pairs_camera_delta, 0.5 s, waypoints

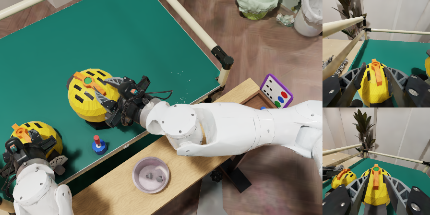R -151 -52 824, -77 -38 51, 58 -76 30, 40. L -368 86 867, -49 -41 77, 81 -55 21, 44. Camera 964, 0 -43 -90

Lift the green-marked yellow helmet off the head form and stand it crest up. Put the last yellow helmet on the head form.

R: position x=-32 y=-14 z=+30 rotation rx=-0.3 ry=+0.1 rz=+0.2 grip=-1 | L: position x=-18 y=-12 z=+40 rotation rx=-0.5 ry=-0.2 rz=+0.1 grip=+1
